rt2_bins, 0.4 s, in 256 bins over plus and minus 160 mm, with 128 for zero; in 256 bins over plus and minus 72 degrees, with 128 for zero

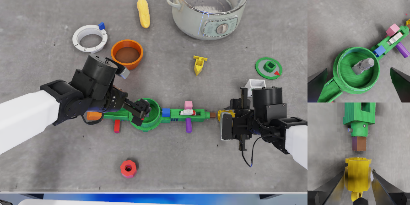R 323 -219 27, 50 27 -83, 86 1 52, 34. L 314 48 107, 37 -52 -77, -58 -78 25, 86. Camera 4 -1 706, 46 0 -89, 3 -100 2

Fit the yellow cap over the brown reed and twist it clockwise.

0 128 128 128 128 128 128 255 123 125 119 141 125 123 4
